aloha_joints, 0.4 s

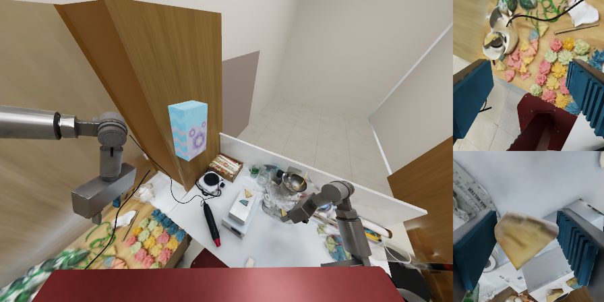R joints 116 -88 83 98 27 -118 -15, 279 -311 186, 1 33 -94, -57 78 26, 44. L joints -38 61 42 -106 61 -94 45, 225 393 402, -26 42 -87, 92 -16 -35, 57. Torso joints 329. Base. Camera 59 -2 855, 72 -2 -70, -1 -100 1
[-0.666, 1.067, 0.730, -1.856, 1.070, -1.633, 0.792, 0.77, 2.026, -1.542, 1.441, 1.703, 0.470, -2.053, -0.258, 0.60, 0.329, 0.000, 0.000, 0.000]

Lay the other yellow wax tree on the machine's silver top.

[-0.666, 1.067, 0.730, -1.856, 1.070, -1.633, 0.792, 0.75, 2.228, -1.635, 1.051, 1.525, 0.612, -1.956, -0.491, 0.51, 0.329, 0.000, 0.000, 0.000]
